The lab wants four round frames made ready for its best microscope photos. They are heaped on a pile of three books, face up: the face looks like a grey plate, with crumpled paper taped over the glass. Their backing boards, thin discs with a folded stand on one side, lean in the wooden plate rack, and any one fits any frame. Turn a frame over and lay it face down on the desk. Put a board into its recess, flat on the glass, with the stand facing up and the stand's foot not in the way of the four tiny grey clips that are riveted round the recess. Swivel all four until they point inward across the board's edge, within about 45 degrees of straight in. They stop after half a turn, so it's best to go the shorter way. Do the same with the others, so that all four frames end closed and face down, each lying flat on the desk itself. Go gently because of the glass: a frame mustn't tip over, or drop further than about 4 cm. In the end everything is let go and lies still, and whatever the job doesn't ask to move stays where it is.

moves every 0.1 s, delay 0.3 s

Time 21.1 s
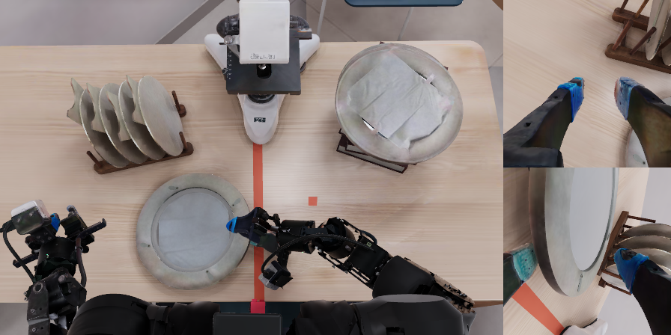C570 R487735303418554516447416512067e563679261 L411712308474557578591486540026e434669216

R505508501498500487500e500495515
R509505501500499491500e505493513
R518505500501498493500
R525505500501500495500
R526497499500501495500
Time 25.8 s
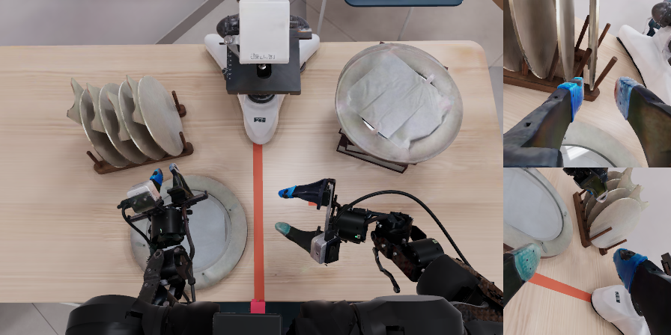C570 R507716310404515525505424565065e573673258 L454720332487519597592465519026e453686234

R506493504492509516500 Le492499502
R506494503491508517500
R506494503491508517500
R507494503492508516500
R507494503492508516500
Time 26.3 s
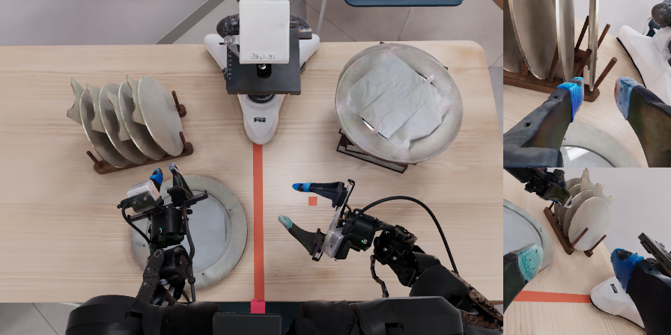C570 R511711313408493538534439572060e570676255 L454720333487519597592465519026e451686234

R507494503492508517495
R506495503492508517495
R507496503492508517500
R507495503493508517500
R508496504493508517500
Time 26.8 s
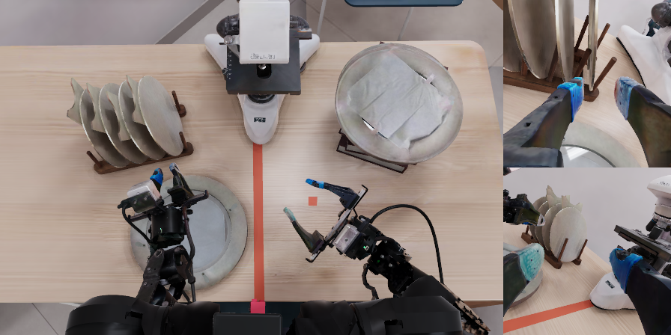C570 R516708315419474553559463572057e565679253 L454720333487519597592465519026e451686234

R508496504492508518500
R508497504492508518500
R508497503493507517500 Le494499502
R508497503493507517495 Le494499502
R510498504493508518495
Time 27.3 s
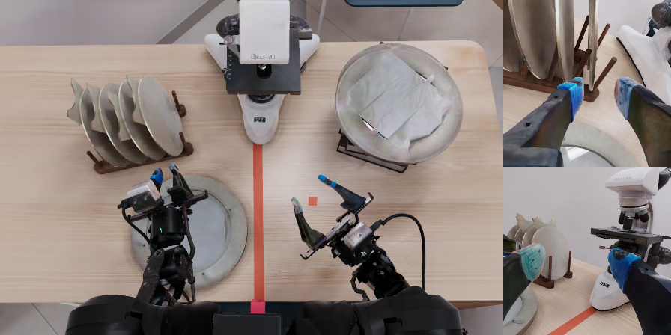C570 R521706318438460567575493565056e561682250 L454720333487519597592465519026e451686234

R508499503494508518500
R508498504494507518500
R509499504494507518500
R509499503494508518500e484504489
R507500503494507518500e483504489
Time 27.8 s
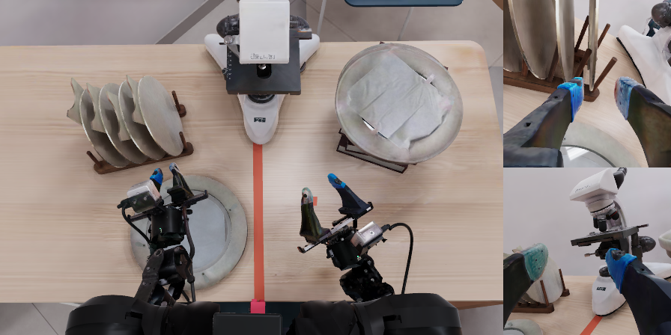C570 R526705320461453579581523554051e556684247 L454720333487519597592465519026e449686235

R510500503495508519500
R510500504495508518500
R508500504495507518500
R508501503495507519500
R509501503495508519500
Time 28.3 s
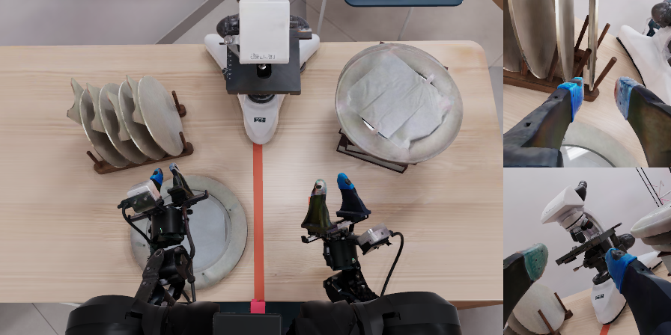C570 R532705322489455588574555538051e549685243 L454720333487519597592465519026e449686235

R508501503496508519500
R508501503496507518500
R508502504496507518500e499500499
R509503503496508518500e501500501
R503502504497505518500
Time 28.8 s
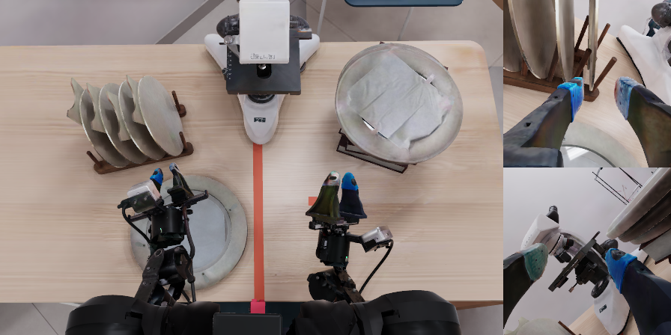C570 R537706324514464592557579523051e545685240 L454720333487519597592465519026e449686235

R506502504497506518500
R507502504497507518500
R508503503497507518500
R504501502498504511500e501500500
R503501502498503509500e501500500
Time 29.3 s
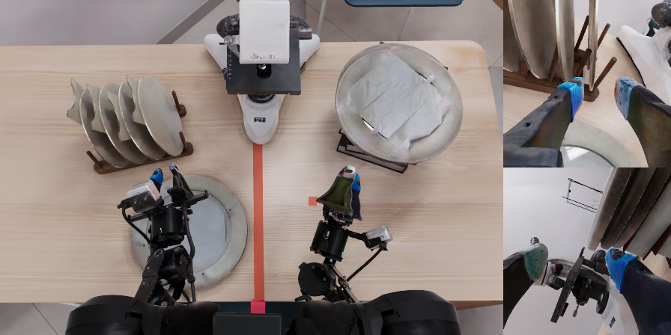C570 R542708326534477591534593511051e544685239 L454720333487519597592465519026e449686235

R502502503498503510500
R504501503498504511500
R503501502499503508500
R502501501499503508500
R504503501498504511500
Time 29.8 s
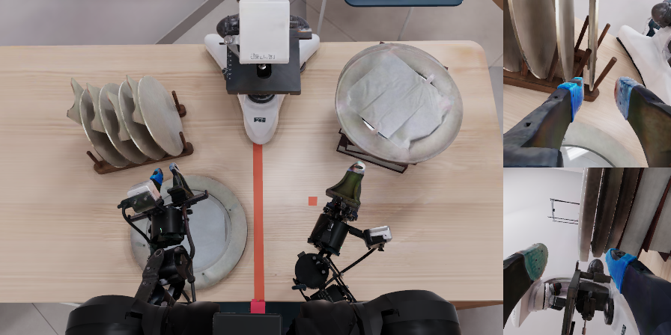C570 R545710327545490589514599504051e543685238 L454720333487519597592465519026e449686235

R503501501499503509500e488500495
R500500500500501504500e488500496
R499502498
hold
R498501500
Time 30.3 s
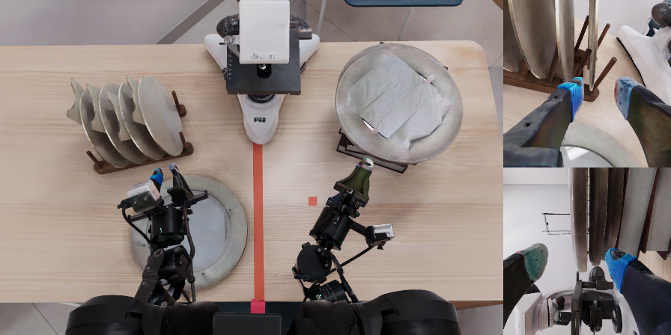C570 R547711328550498586501600502051e541685238 L454720333487519597592465519026e449686235

hold
hold
hold
hold
hold
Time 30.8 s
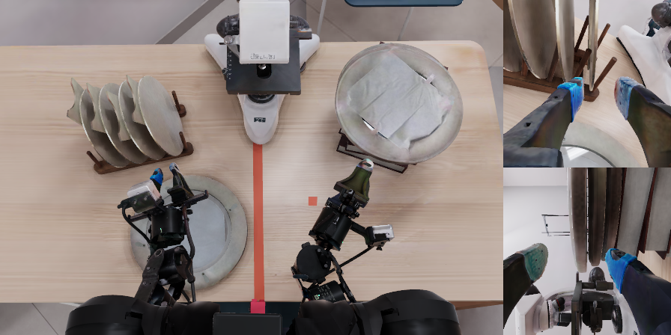C570 R547711328550498586501600502051e539685237 L454720333487519597592465519026e449686236

L498502508
L497504516
L497504520
L498504521
L498504521
L499504521
L500503512500501499474
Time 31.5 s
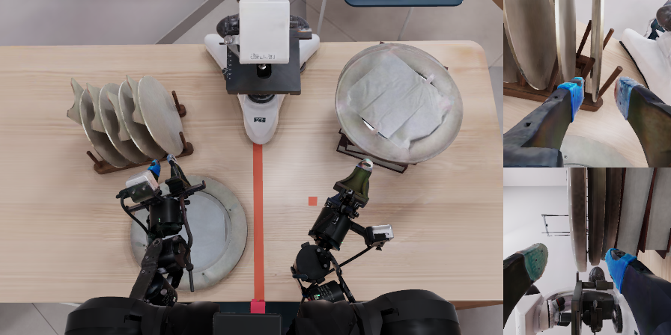C570 R547711328550498586500600502051e539685237 L452721338486519597592466520026e449687240

L501502504500501500474
L502502499499500500487
L501503499
L501503499
L501502499
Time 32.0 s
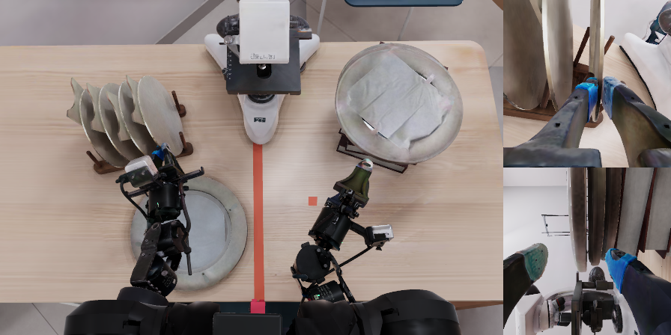C570 R547711328550498586500600502051e539685237 L451722345487518598592466519003e450688246

L497490499
L493478499
L493467499
L492460500503500500498
L493457500504500500498
L492458499
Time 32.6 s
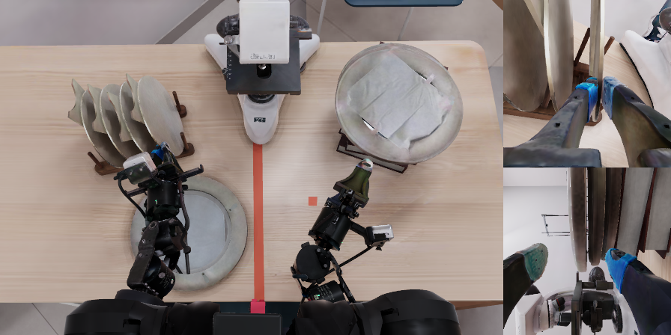C570 R547711328550498586500600502051e539685237 L451719344487522597592466520003e448687245

L493460500
L494462500
L496476500
L497488500
L498497500
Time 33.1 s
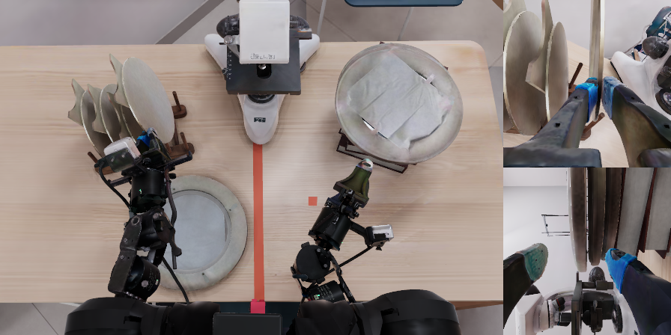C570 R547711328550498586500600502051e539685237 L449702344488521597592465519003e443685241

L498496500
L498496500
L498496500
L498497501
L499498501
hold
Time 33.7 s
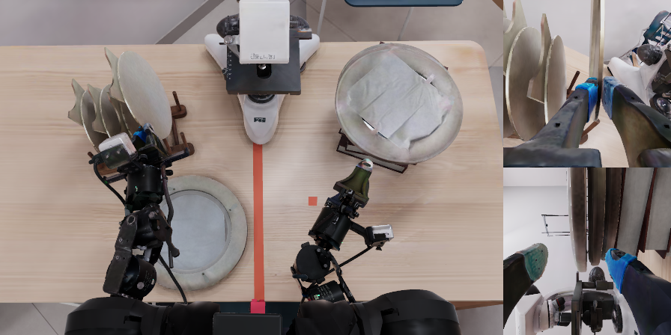C570 R547711328550498586500600502051e539685237 L448698344488520597592465519003e442685241

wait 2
L503496492500502506498
L506493485501505511498
L511493478501507515498
L514495474500508517498
L515498472500508518498
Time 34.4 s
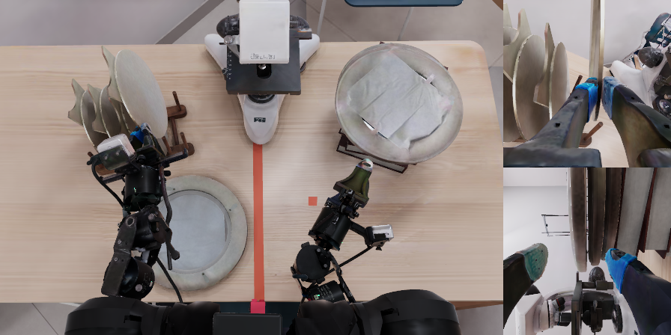C570 R547711328550498586500600502051e539685237 L447696342487518598594470518003e440684239

L514500472500508518498
L514504472498508518498e496489478
L513505473498507518498e499489478
L512508474498507517498
L512509474498507517498
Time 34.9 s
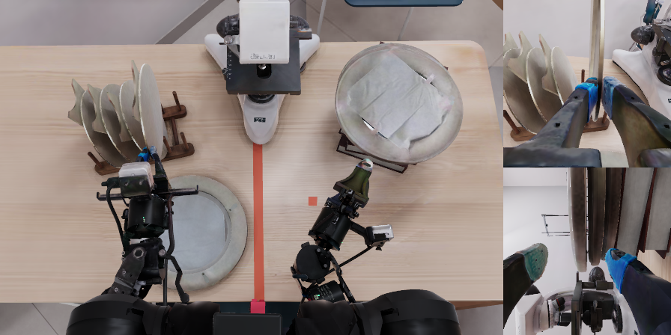C570 R547711328550498586500600502051e539685237 L453693330495513599600502505003e434678230

L512511475498508518498
L511511476497508518498e502490483
L509513478497508517498e505491483
L506514478497506516498
L504515480498507518498
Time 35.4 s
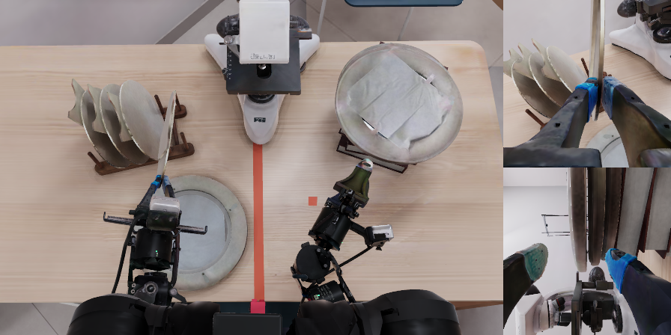C570 R547711328550498586500600502051e539685237 L459697317504515599592538490003e431672222

L503517481498507518498
L502520482497507518498e503493490
L501519483497507517498e506494489
L498519484497507517498
L497518485498507518498
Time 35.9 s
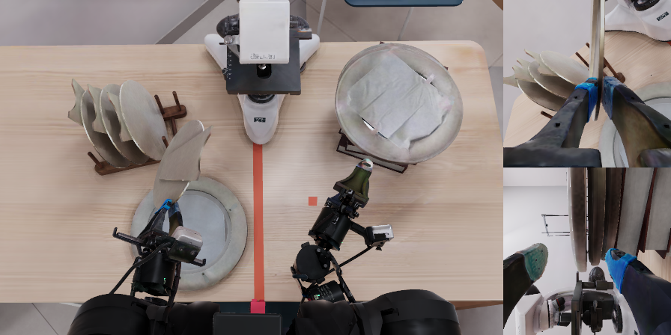C570 R547711328550498586500600502051e539685237 L462702309511518598576562480003e431668217

L495519486498507518498
L494518487498507518498
L494518487499507518498e504497494
L494517487499507518498e507498493
L493519486498505518498
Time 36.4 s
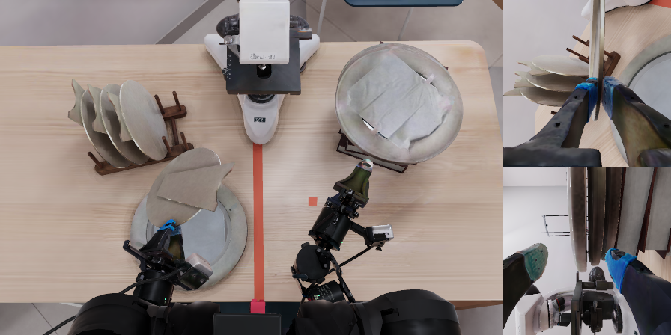C570 R547711328550498586500600502051e539685237 L461711301518527595546583468003e431665214

L494518486499506518498
L497517486499505516498
L500515487499504513498
L502511488499503509498
L502508491499502506498
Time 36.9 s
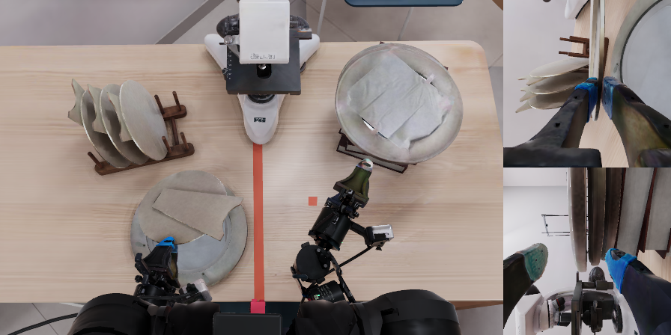C570 R547711328550498586500600502051e539685237 L459718296522533592515592463003e431664213

L502506493499500505498e508501495
L503506493499500504498e508501495
L502506493499500504498
L501506494500501505498
L502506493500501504498
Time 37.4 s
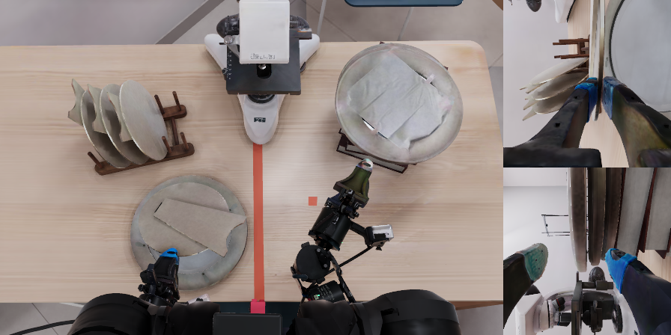C570 R547711328550498586500600502051e539685237 L461722292522537590499593462003e433664212

L501505494499500503498
L501503496
L501502497
L501501498
L501501498
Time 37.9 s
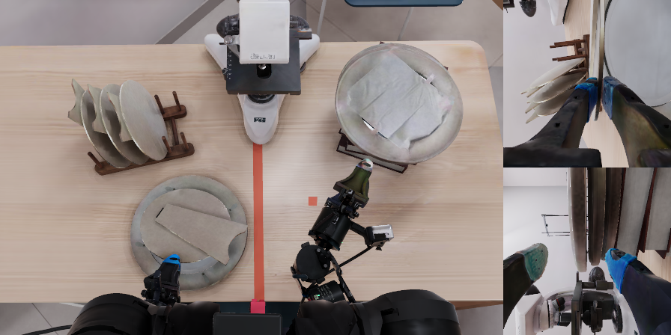C570 R547711328550498586500600502051e539685237 L461725290521539590492592462003e434664211

L501501498
L501501498
hold
hold
hold
hold
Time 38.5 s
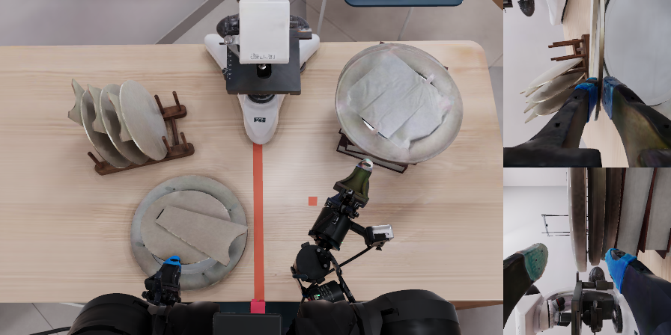C570 R547711328550498586500600502051e539685237 L461725289520539590492592461003e435664211

L499506502
L499513503
L499515504
L500514504
L501508505
L501503507
L500500506500500500524e493502507
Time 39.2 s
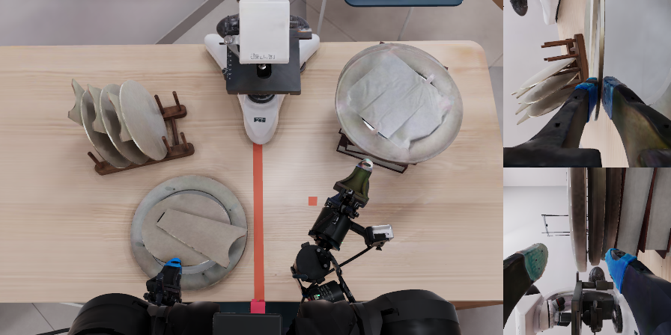C570 R547711328550498586500600502051e539685237 L461730289520540589492592461003e436666212

L500499504500500500524e492500506
L500501502497501501538
L500503502494500501523
L500505504490500502525
L500507504486500503514
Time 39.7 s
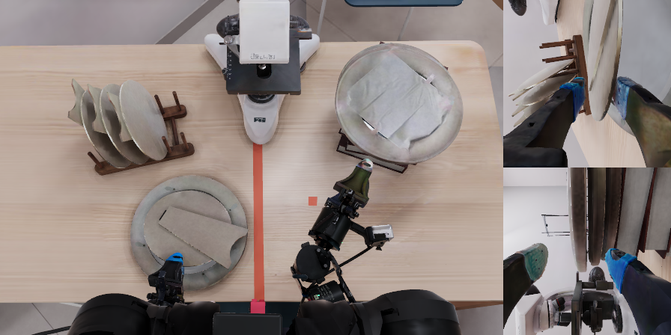C570 R547711328550498586500600502051e539685237 L461732290520541589492591459034e435668214

L500508505483500504511
L500506507483500504505e489502512
L500504507484501504500e491504513
L502503506485502503500
L500501502490500502500
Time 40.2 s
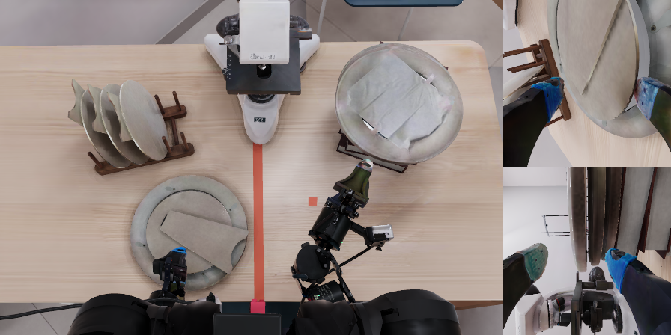C570 R547711328550498586500600502051e539685237 L461737290517563576488578438060e433668215

L498499498496500501500
L497497492
L496495489
L496484489
L496473492
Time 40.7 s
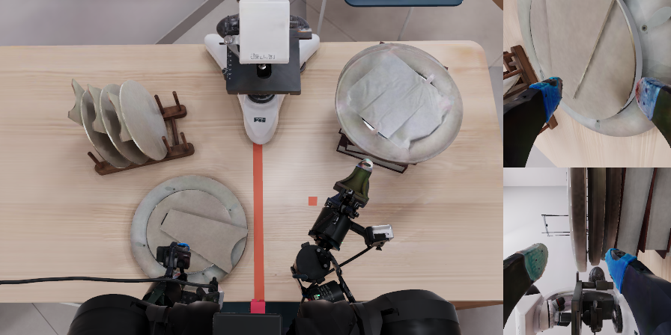C570 R547711328550498586500600502051e539685237 L462738289515577562484564425062e430668218

L498480496
L498493498
L498499500
L498500500
L498501500
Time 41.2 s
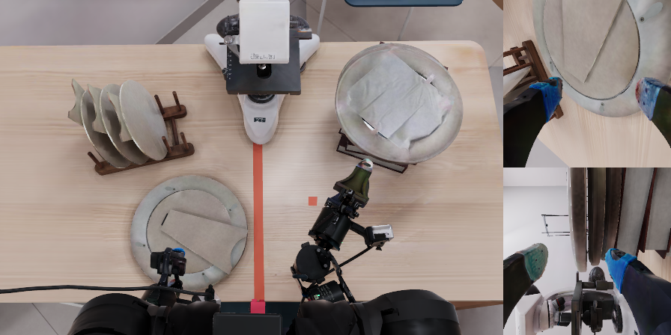C570 R547711328550498586500600502051e539685237 L461730286516576563485565426062e428663215

L498501500
hold
hold
hold
hold
L500502499497496497493
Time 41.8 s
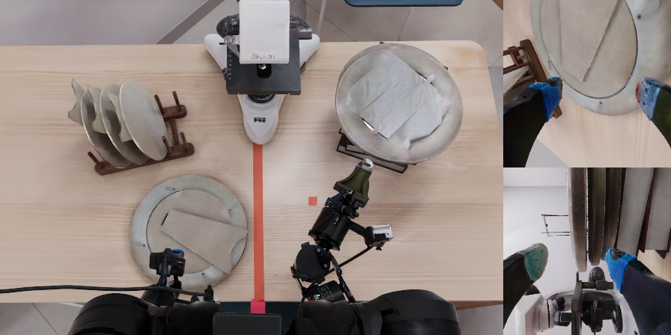C570 R547711328550498586500600502051e539685237 L461730286515577562484564425062e428663215

L501503498494492494493
L502503499493489492485
L505503500493487491488
L506503500492487491482
L507503499492487491488
L506503500492487491483
L507504499492486490488
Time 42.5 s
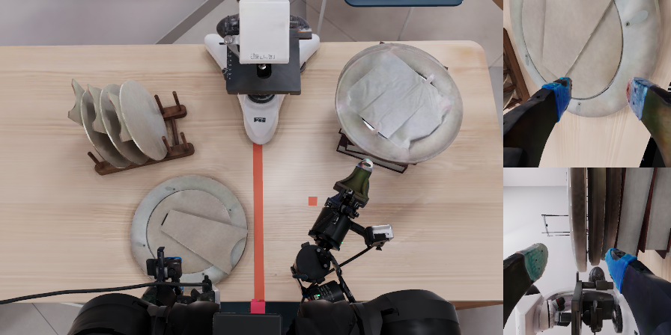C570 R547711328550498586500600502051e539685237 L462733283515584553507552415041e432665213

L507503500492486491482
L507504498492487491488e506508504
L507504499492487491487e501507506
L506504499492488492492
L508504498491487491491
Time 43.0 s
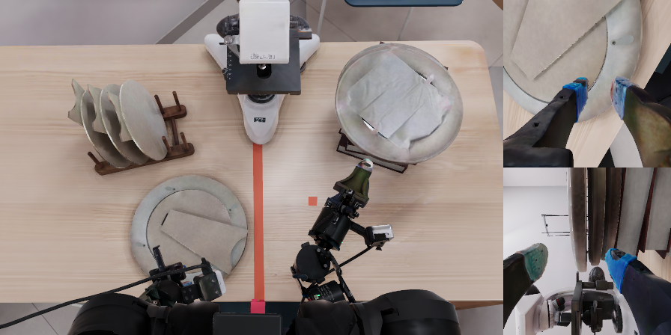C570 R547711328550498586500600502051e539685237 L465735282518589542536534413014e439669212

L508505498491487490500
L504503501495492494500e493503508
L503503501496493496500e487501509
L504505498494493495500
L506505498494492494500
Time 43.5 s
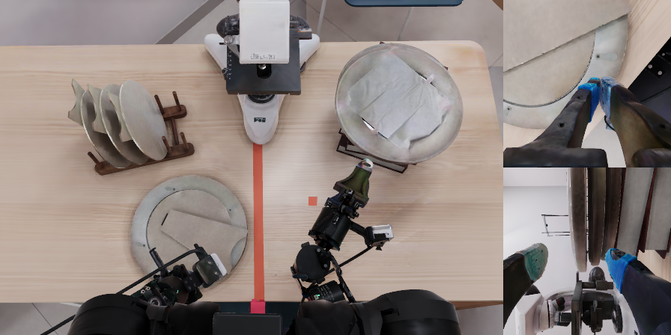C570 R547711328550498586500600502051e539685237 L468737281523591534555516418000e443672214

L505504499495492495500
L504505499494491494500e496503506
L503503500496494496500e490501507
L499502501
hold
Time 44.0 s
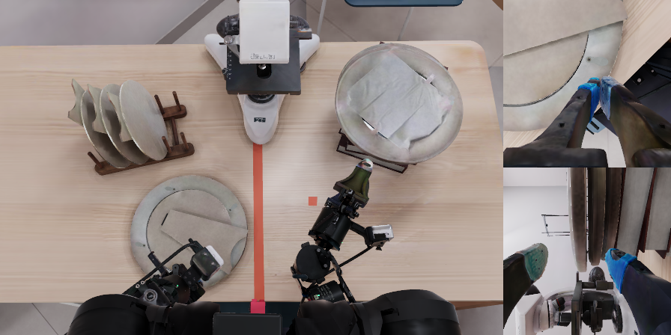C570 R547711328550498586500600502051e539685237 L470739279528592528567502426000e441674216

hold
hold
hold
hold
hold
hold
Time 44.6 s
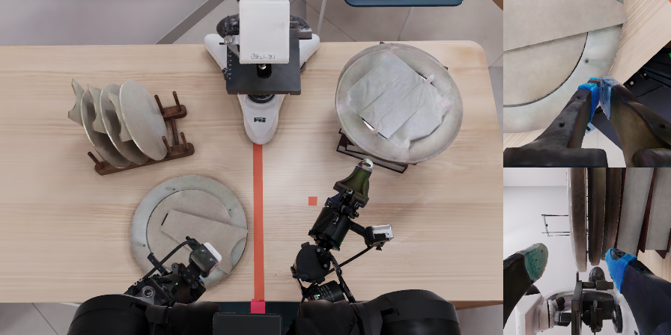C570 R547711328550498586500600502051e539685237 L470739279529592527569499428000e439674218

L500504500
L500507500
L500508500
L500507501
L500507501e495501505
L500508501e494501505
L500506500
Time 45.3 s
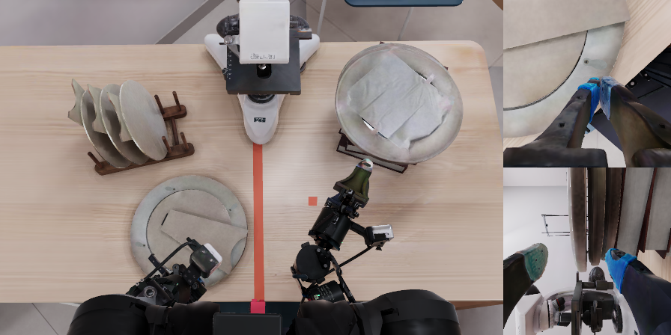C570 R547711328550498586500600502051e539685237 L470742279529592526569499428000e439675219

L500503500
hold
hold
hold
L503501499
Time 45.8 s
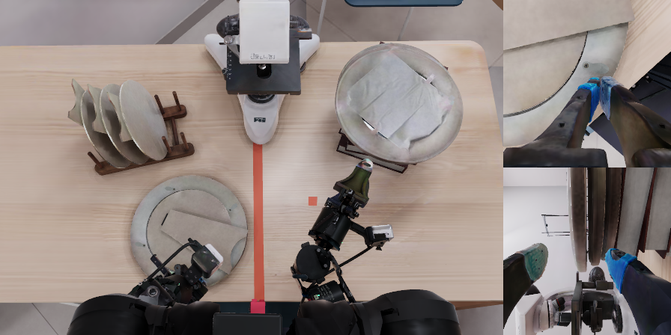C570 R547711328550498586500600502051e539685237 L471744280529592526569499428000e438675220

L507502499
L510502500
L511502500
L510502502
L511502505
L508502507
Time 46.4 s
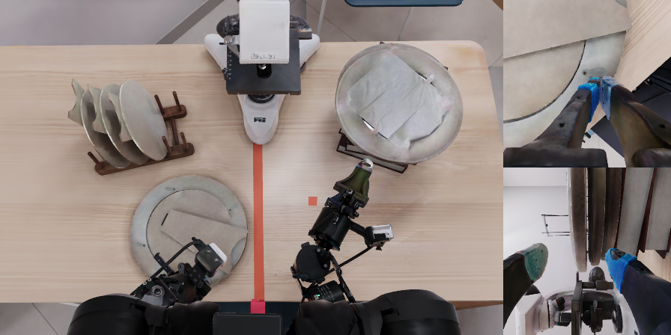C570 R547711328550498586500600502051e539685237 L473744281528592528569501428000e439676221

L505502508
L500503509
L496503509
L492503508
L489503508
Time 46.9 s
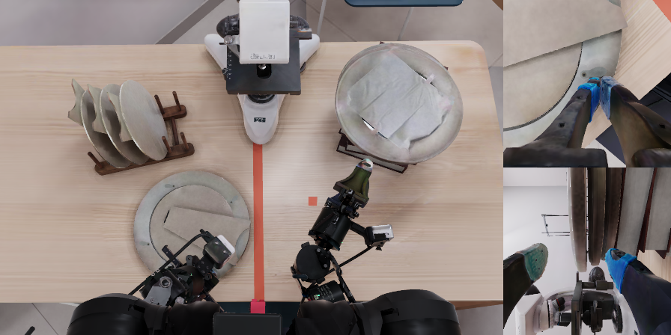C570 R547711328550498586500600502051e539685237 L476744285530592527569499427000e441679224

L486503508
L483503508e489499508
L485499505500499503500e488497505
L489495502500500504500
L492492495
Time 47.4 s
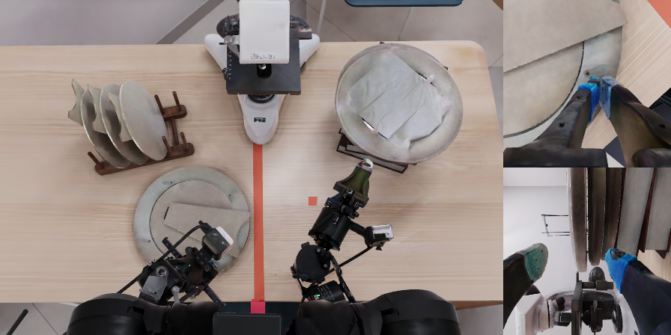C570 R547711328550498586500600502051e539685237 L475744288533591526568497427000e440680226

L492492493
L491494491
L493495492
L495495494
L496491496
